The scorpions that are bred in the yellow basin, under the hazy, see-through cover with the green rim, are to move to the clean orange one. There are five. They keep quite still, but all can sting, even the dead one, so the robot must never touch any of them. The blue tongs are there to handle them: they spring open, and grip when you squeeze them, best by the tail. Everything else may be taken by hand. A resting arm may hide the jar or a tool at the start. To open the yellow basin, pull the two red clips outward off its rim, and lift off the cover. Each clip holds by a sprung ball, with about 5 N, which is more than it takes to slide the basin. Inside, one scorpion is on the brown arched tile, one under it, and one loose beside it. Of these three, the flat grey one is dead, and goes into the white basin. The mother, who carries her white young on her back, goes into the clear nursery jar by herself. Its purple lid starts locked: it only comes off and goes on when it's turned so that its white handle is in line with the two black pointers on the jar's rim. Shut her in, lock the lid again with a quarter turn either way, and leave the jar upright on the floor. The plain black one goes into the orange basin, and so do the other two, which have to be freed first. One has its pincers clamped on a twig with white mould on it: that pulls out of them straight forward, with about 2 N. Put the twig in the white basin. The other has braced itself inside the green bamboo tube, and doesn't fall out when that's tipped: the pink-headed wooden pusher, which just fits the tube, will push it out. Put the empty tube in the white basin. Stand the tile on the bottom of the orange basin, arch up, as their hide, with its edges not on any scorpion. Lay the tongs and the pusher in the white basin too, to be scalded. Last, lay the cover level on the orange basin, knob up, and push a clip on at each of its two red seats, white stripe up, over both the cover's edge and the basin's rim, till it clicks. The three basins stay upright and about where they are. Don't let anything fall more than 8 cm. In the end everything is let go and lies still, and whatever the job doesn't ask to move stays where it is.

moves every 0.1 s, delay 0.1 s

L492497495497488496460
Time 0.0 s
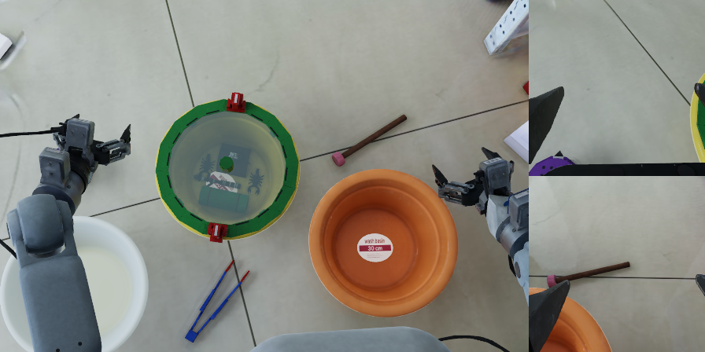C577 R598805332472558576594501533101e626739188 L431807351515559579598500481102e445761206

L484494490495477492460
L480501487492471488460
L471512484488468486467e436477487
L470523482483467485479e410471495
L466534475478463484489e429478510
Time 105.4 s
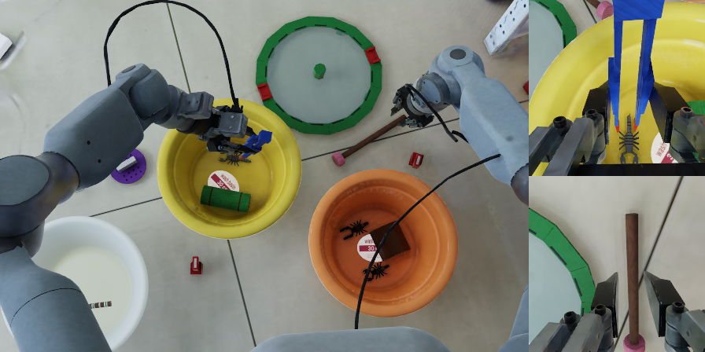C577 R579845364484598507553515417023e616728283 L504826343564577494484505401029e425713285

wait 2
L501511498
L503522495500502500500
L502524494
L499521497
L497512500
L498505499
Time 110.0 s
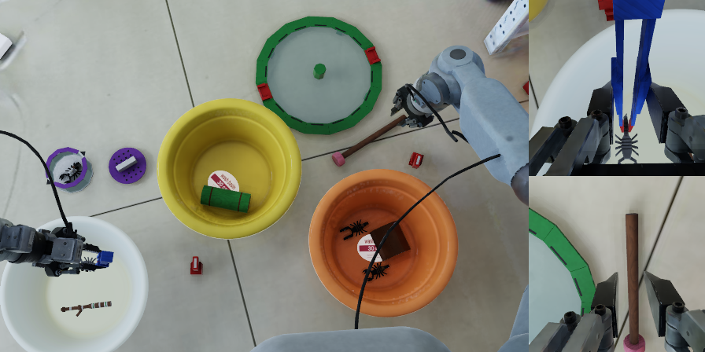C577 R579845364484598507553515417023e616728283 L429829284561579494491500400024e386696237

L497509503
L499502504
L499499504
L500499503
L500499503
L500499503
L500499503
L500499503
L500499503
L501500502
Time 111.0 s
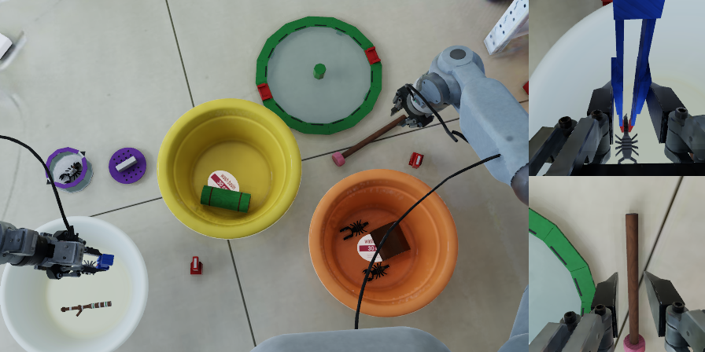C577 R579845364484598507553515417023e616728283 L428833283560579494491499400024e387700238

hold
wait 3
L500500501500499500509
hold
hold
hold
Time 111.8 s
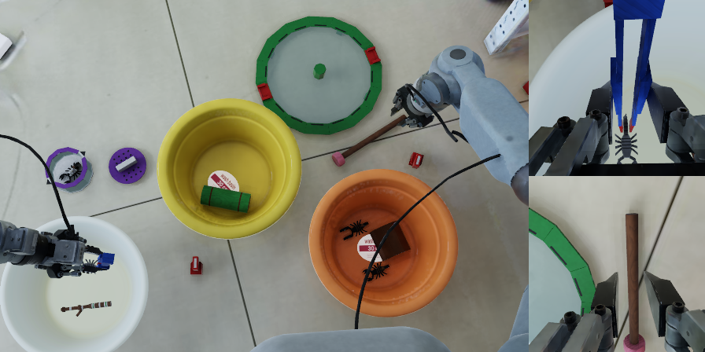C577 R579845364484598507553515417023e616728283 L428833284561579494491499400026e387700238

L499500500500500500509
hold
hold
hold
hold
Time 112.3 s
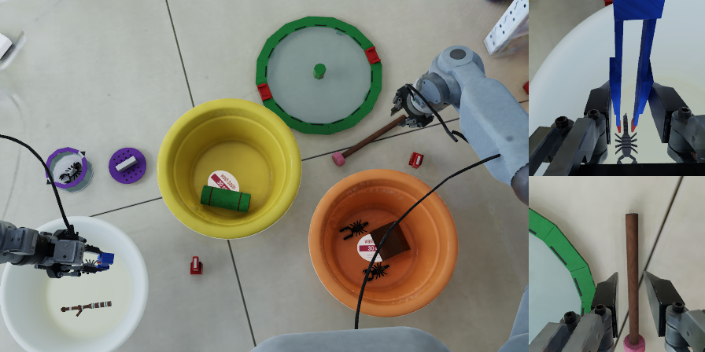C577 R579845364484598507553515417023e616728283 L428833284561579494492499400027e387699237

hold
L500483500
L501467500
L495476498507503514509
L493493491512508527500
L499509480512512530500
L500522475511513531500
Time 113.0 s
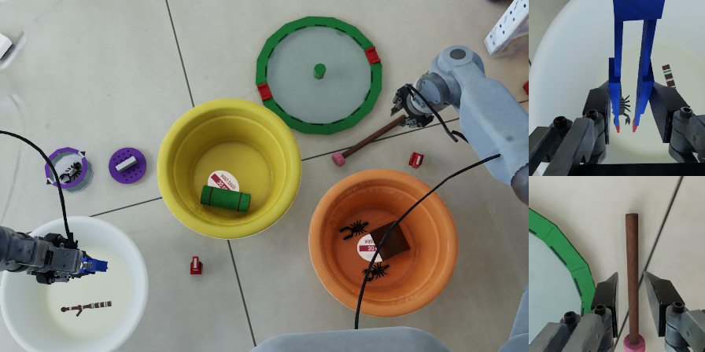C577 R579845364484598507553515417023e616728283 L421828281534594500484506401029e384690228

L498529469508512532500
L497529466506512533500
L504531474504511526500
L505534479501508520500e515547523
L500529488500504511500e512536511
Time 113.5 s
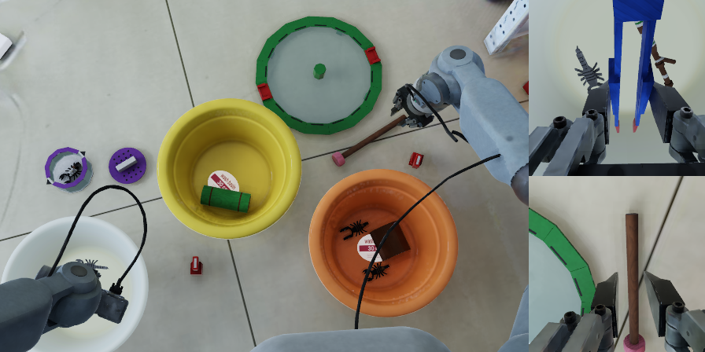C577 R579845364484598507553515417023e616728283 L417841271482598511463504407029e385696232

L501522494
L496510500
L498503501
hold
hold
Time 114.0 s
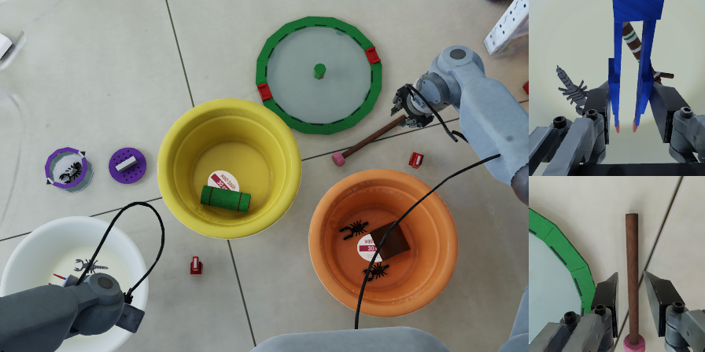C577 R579845364484598507553515417023e616728283 L417850268473596511460500409029e389706236

hold
L500500500500500500523
L500500500500500500523
L500500500500500500515
hold
L502486499
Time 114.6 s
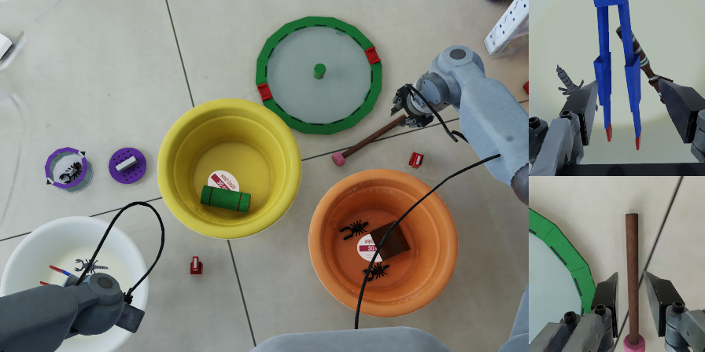C577 R579845364484598507553515417023e616728283 L417850268473596511460500409051e389706235

L504472498
L517457507500498497500
L529449514499497495500
L543455530499497493500e498495498
L552466538498497492500e505511510
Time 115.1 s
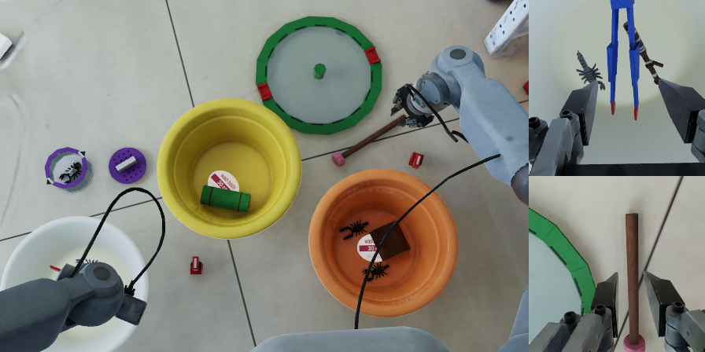C577 R579845364484598507553515417023e616728283 L424833271476597508463498407051e386699233

L556477542498496493500
L555482543499497494500
L553487546499497494500
L551491545498496494500
L550496547499495495500e529531535
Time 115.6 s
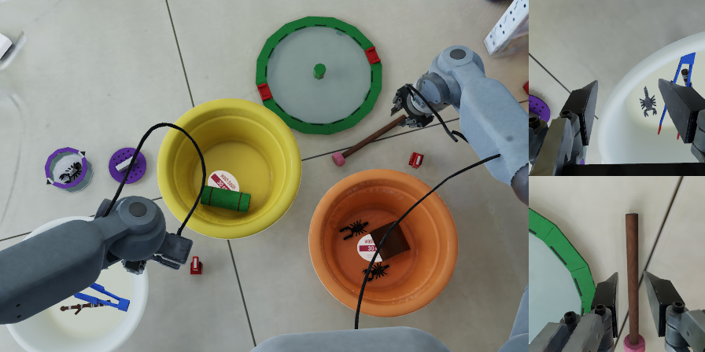C577 R579845364484598507553515417023e616728283 L451823290488599501469498405051e393709246

L549500547498495495500e533532534
L550508543497495495500
L549512543497495495500
L546522541497495495500
L542530539497495495500
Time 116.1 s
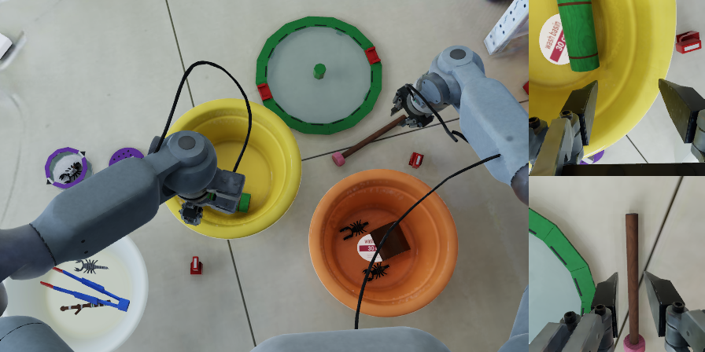C577 R579845364484598507553515417023e616728283 L478826312499600496475496403051e410723264

L525537524497495496500
L511539512497496497500
L500525502498498500500
L499508500
hold
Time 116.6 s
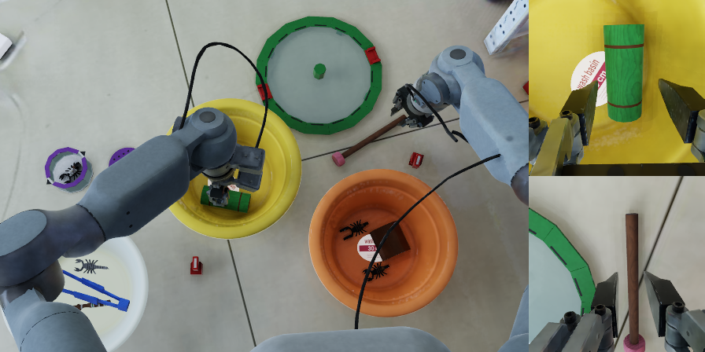C577 R579845364484598507553515417023e615729283 L488840321505600492480493402051e425732270

hold
R498510499 L500511499500500500509
R496521498 L501523498500500500509
R497528497 L500531495499500500506
R501531496e472518501 L499533496
R503524498e475515500 L498526497
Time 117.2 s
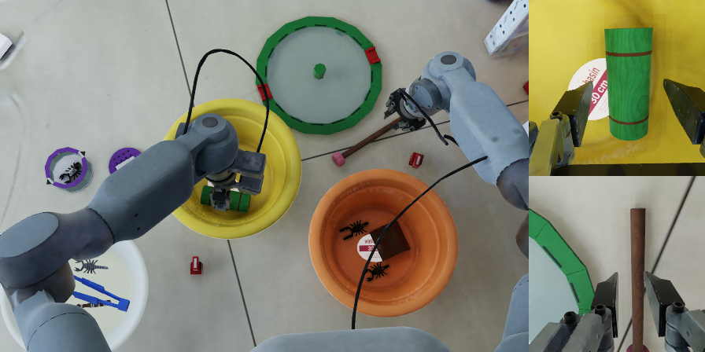C577 R577853364483598508554515417023e610731284 L489849321505600493480494402059e428735270

R500518497 L498519497
R503509500 L499509499
R503503500 L499504499
R502500500 L500501499e501504496
hold
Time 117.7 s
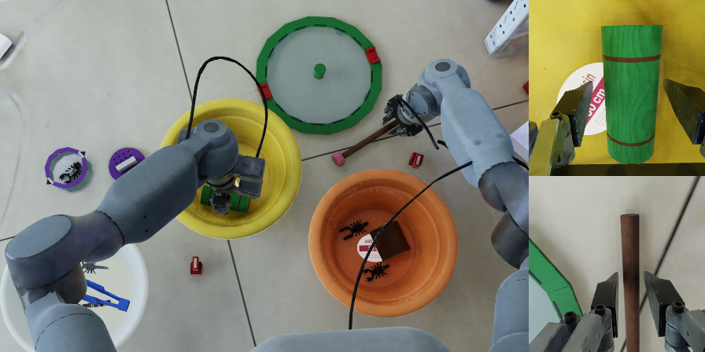C577 R577859363483598507553515417023e604735284 L489855320505600492481493402059e431738270

L503500498
L502500500
hold
hold
hold
R500500501500499500476 L501500500500500500466
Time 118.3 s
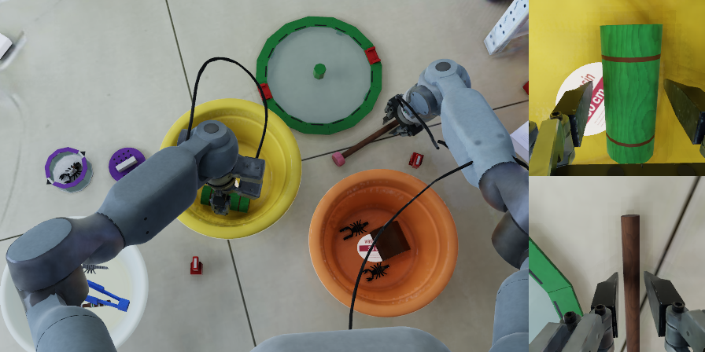C577 R577859363484598507553515417023e604735284 L488855320505600492481493402059e431739269

R500500501500499500476 L501500499500500500466
R500500501500500500486 L500500499500500500475
R500500501500500500487 L500500499500500500483
R500500501500500500487 L500500499500500500483
R500500500500500500487 L500500499500500500483
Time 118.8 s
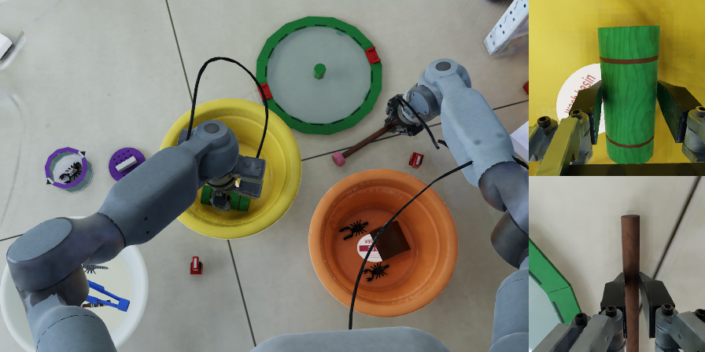C577 R577859363484598507554515417013e604735284 L489855320505600492480493402042e431739269

L500500500
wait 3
R500484500 L499490501
R500468500 L500479501
R499449500 L504459503501498497490
R497438497 L509444504501496494490
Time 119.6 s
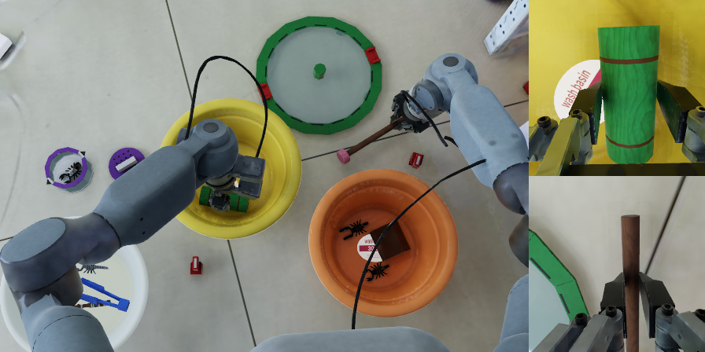C577 R579851363485599506553513416013e612733281 L488850319505600491481492402042e429737268

R503435489504499498490e543494469 L523440500500494491490
R508437483507499496490e543495461 L537442495500493489490
R512445471509499495490 L547451487499492487490
R521451466511500492490 L550458483499492487490
R526462457512500491490 L554468477498492487490
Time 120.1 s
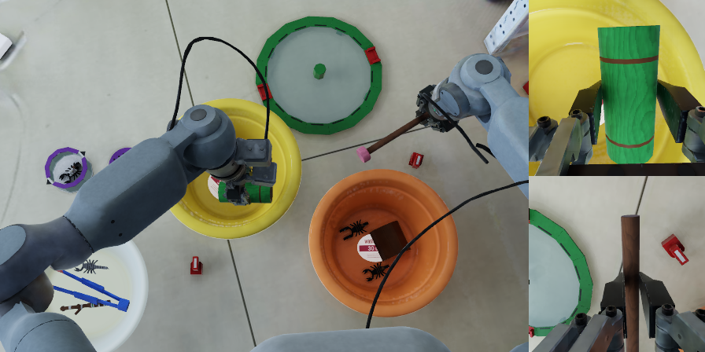C577 R589821355494598516553517417013e635725265 L503824317523597492494493400042e422735263

R528469454512499491490 L557473475497491487490e546567442
R531477450513499489490 L561482471496491487490e569578428
R532481450514500489490e530463449 L567485467494487484490e575565427
R531490444514501488490e524462453 L564494467494488484490
R532494443515501486490 L560501472495490486490
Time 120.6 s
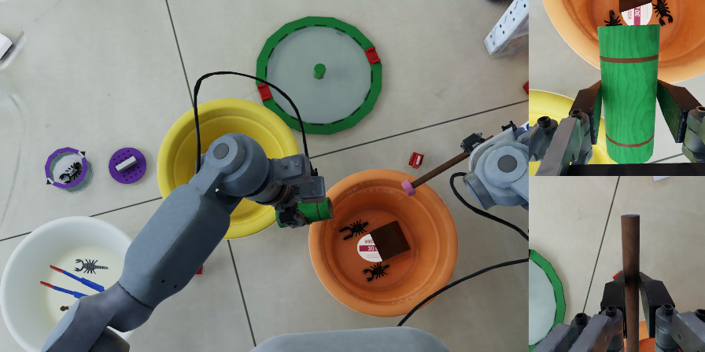C577 R609807333514590541555528421013e654709241 L532814304545589493508489401042e445759240

R511507451512500488490 L558513474495492488490
R491519458509501491490 L557521477495493489490
R482520474504501496490 L552533483494494490490
R483517483e492524490 L549541488494494491490e528502491
R493506497e495516488 L539548497495495494490e521500506
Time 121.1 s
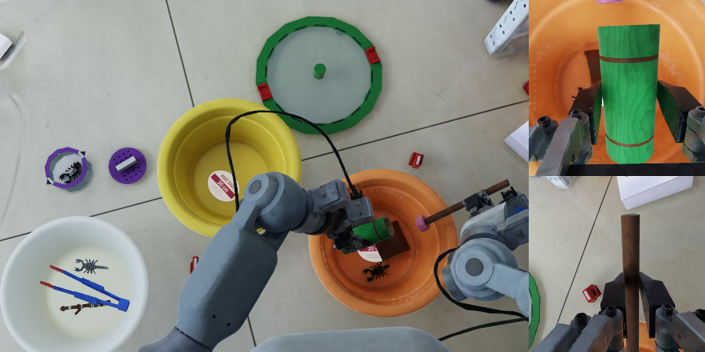C577 R612811315529577557558533426013e657707232 L562823296563577495519479404042e467766224

R499504497 L532551502496498496490
R503501500 L523537506498499498490
L512527504
Re498505492 L507512502
R501502499e498505492 L502504501e497499509
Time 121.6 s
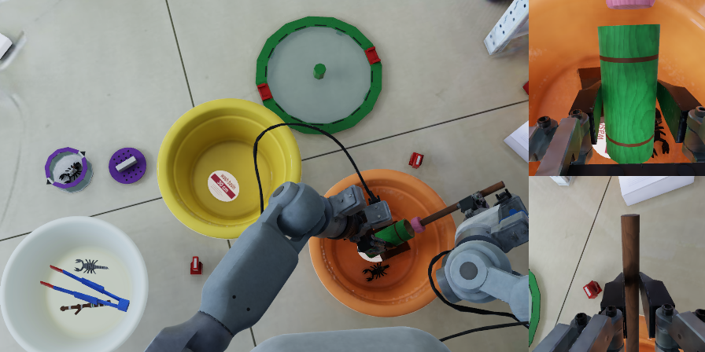C577 R611812315529577557558533426013e656711230 L574842297568574495522474406042e472765230

R501502498 L502499501
hold
hold
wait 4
R499501500
R498502501
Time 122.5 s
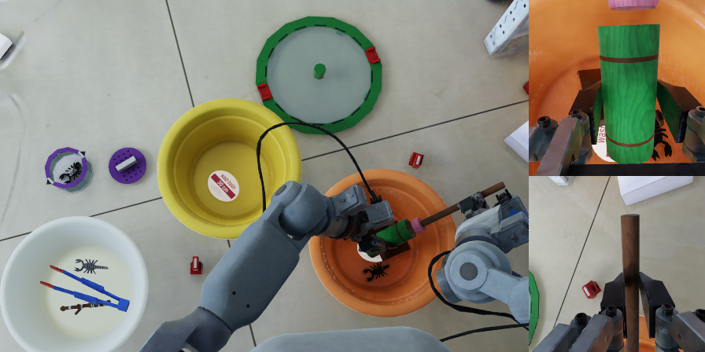C577 R611812315529577556558532425013e655712228 L575842297568573495521474406042e471765232

R497502501
R497501501e496510490
R496501501e495512487
R496503499
R496504498
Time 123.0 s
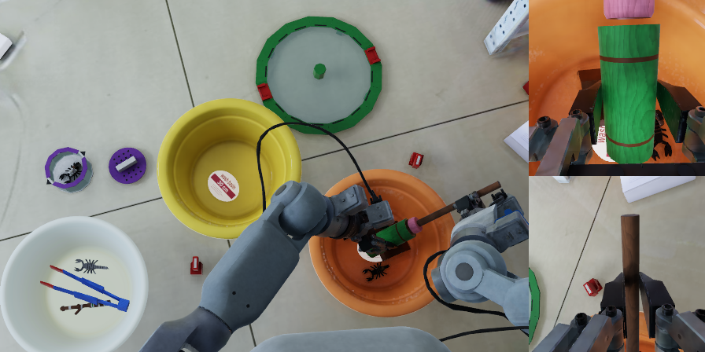C577 R609813315529577557558532425013e654716225 L575842297568573495521474406042e471765232

R495504498
R496504497e494511486
R496504497e492513483
R495505496
R496504498
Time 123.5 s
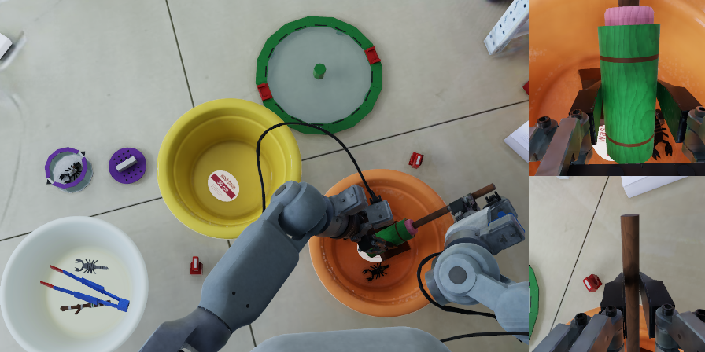C577 R607814314529577557558532425013e651721221 L574842297568574495521474406042e471765232

R495504498
R494504497e491512486
R494504497e490513483
R496505496
R495504497
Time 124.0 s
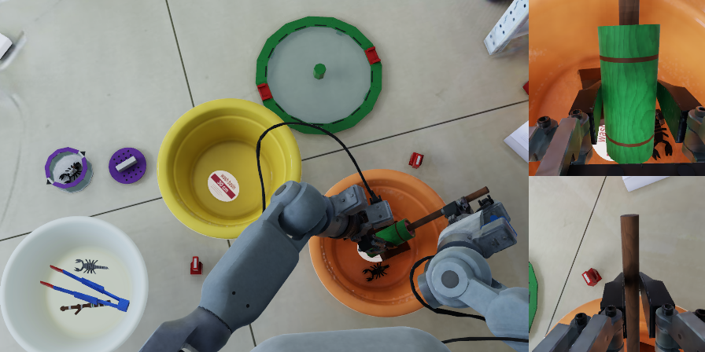C577 R605816313529577556558532425013e647726217 L574842297568574495521474406042e471765232

R495504498
R494505497e491510488
R494505497e489511485
R495505496
R496504497
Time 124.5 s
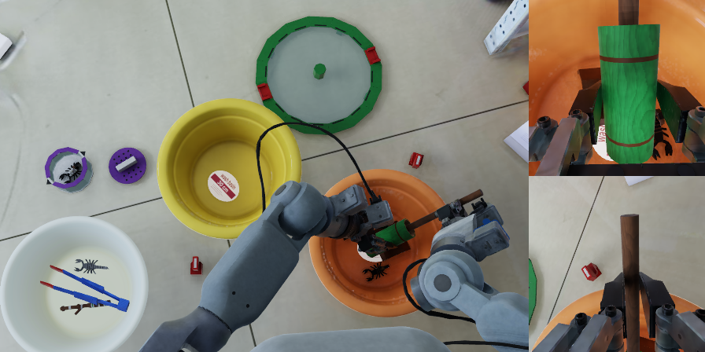C577 R602818312530577557558533425013e644730213 L574842297567574495521474406042e471765232

R494505497
R494505496e491508490
R494505496e490509488
R494505496
R495505497
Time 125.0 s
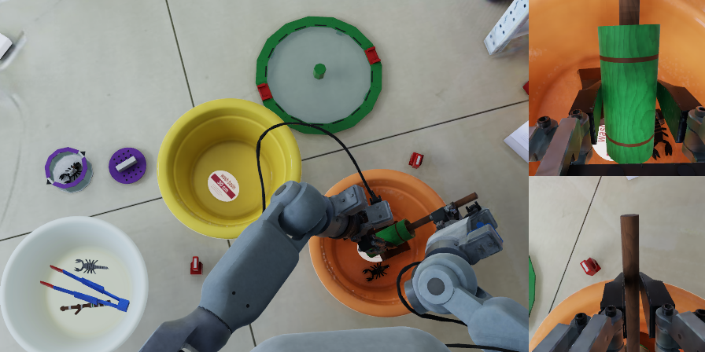C577 R600820311530577557558533425013e640734210 L574842297567574495521474406042e471765232

R494505497
R493505497
R493505497e491507491
R494505497e490507490
R494505496
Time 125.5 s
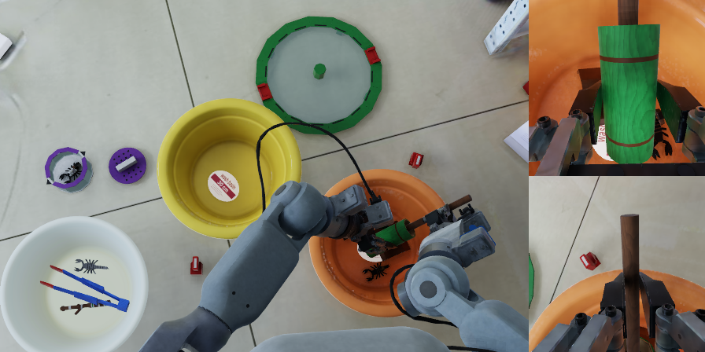C577 R597822310530577557558532425013e637737208 L574842297567574495521474406042e471765232

R495504497
R494505497
R492506496
R493505497e492505493
R494504498e492505492
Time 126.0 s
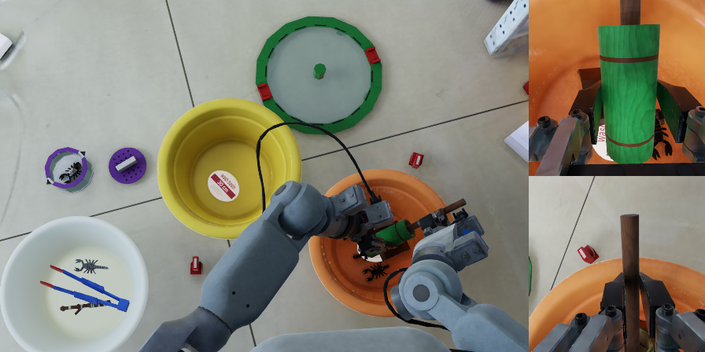C577 R595824309530577556558532425013e635739206 L574842297567574495521474406042e471765232

R495505497
R495504497
R494504497
R493505497
R494505497
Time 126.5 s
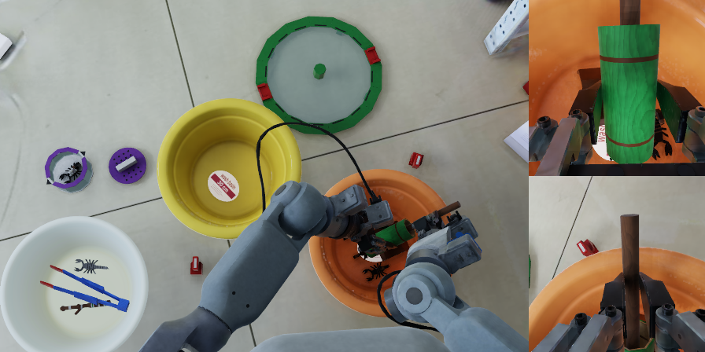C577 R593826308530577556558532425013e632741204 L574842297567574495521474406042e471765232

R494504498e493504494
R493505498e492505493
R495504497
R496504498
R494504498
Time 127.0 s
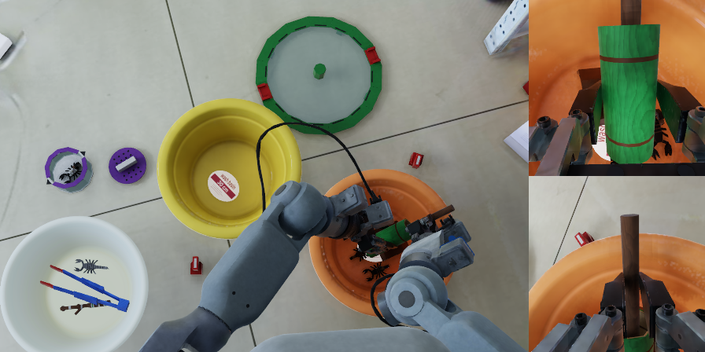C577 R591827306530577556558532425013e629743203 L574842297568574495521474406042e471765232

R493504498
R496503499
R498501500
hold
hold
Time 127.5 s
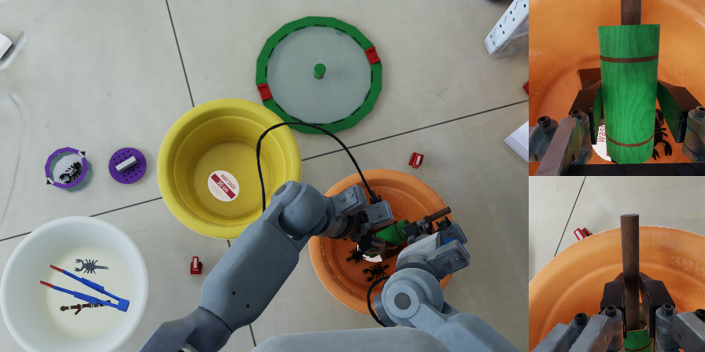C577 R589829306530577556558532425013e628744202 L574842297568574495521474406042e471765232

hold
hold
hold
hold
hold
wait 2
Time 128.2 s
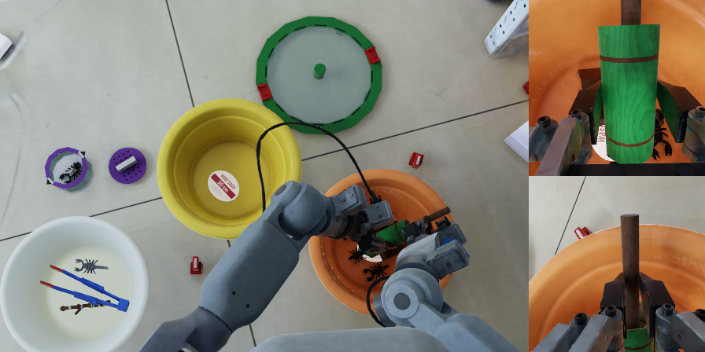C577 R589829306530577556558532425013e628743202 L574842297568574495521474406042e471765232

R507494503
R515488507500500501490
R522481511
R524479511
R524479511
R523479511
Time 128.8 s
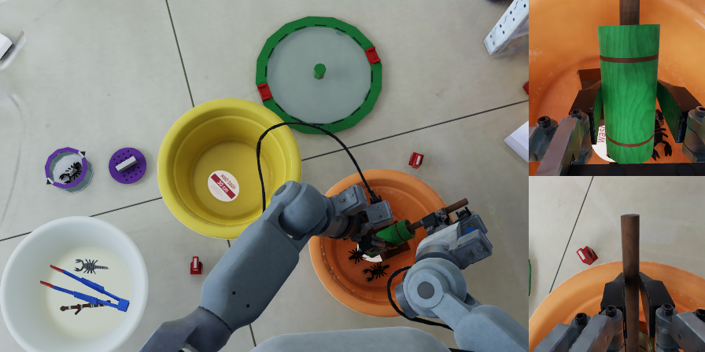C577 R596823309529578556558532425013e634739204 L574842297568574495521474406042e471765232

R523479511
R523479511
R522480511e511486497
R521482510e509488497
R512489505
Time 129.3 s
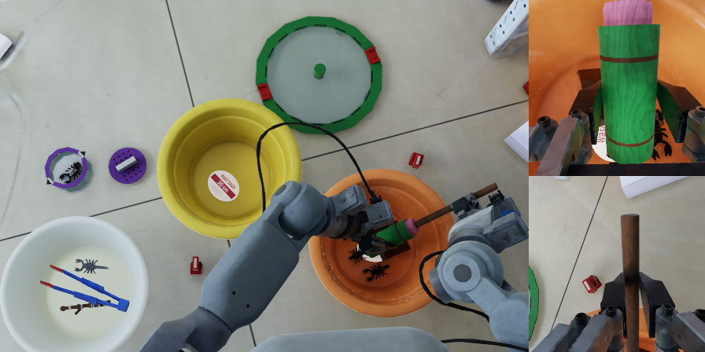C577 R609813315529578556558533425013e641731205 L574842297568574495521474406042e471765232

R504495502
hold
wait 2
L500493500
L499486500
L490474496500501499490
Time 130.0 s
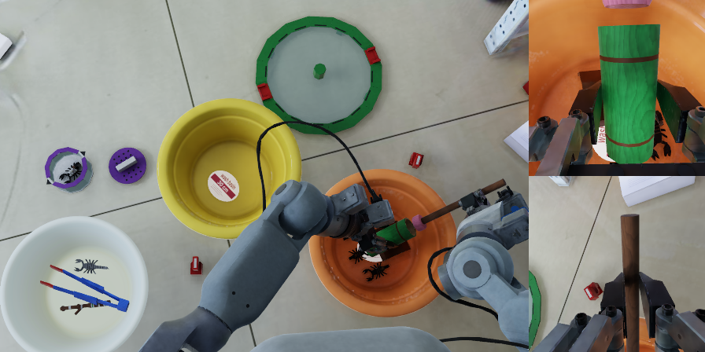C577 R611812316529577556558533425013e643729204 L575840298568573495521474406042e470765232

L480466491e465499497
L468459489500501499490e453497495
L460455488501503499490
L454459489501503499490
L449465489501502501490
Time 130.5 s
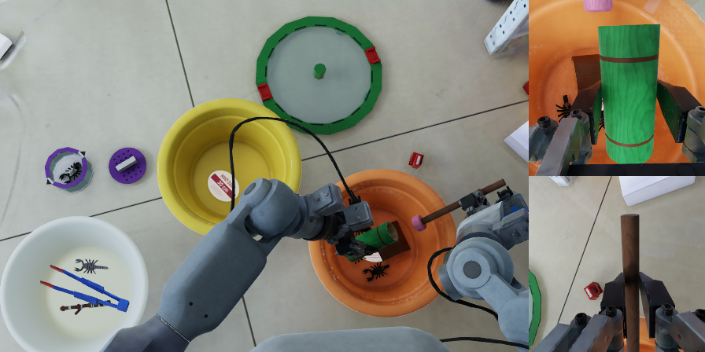C577 R611811316529577556558533425013e643729204 L559823292568573493518473405042e452763228

L444472489500501502490
L443475488500502502490
L440482489500502504490
L440486489500501504490
L439490488500501504490
